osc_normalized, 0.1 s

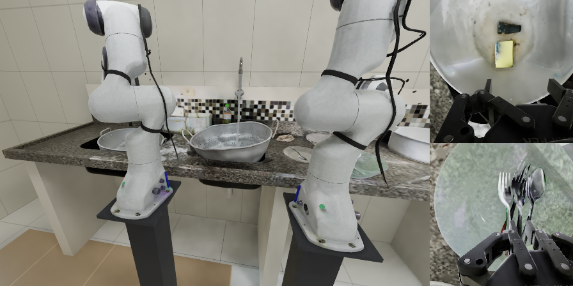R 330 -527 266, -10 16 -98, -60 77 19, 21. L 496 658 304, 5 -1 -100, 98 -20 5, 88. Camera -538 -53 628, 91 17 -37, 18 -98 0

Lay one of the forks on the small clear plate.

[-0.001, -0.001, -0.015, 0.000, 0.000, 0.000, 0.52, 0.000, 0.000, 0.000, 0.000, 0.000, 0.000, -1.00]
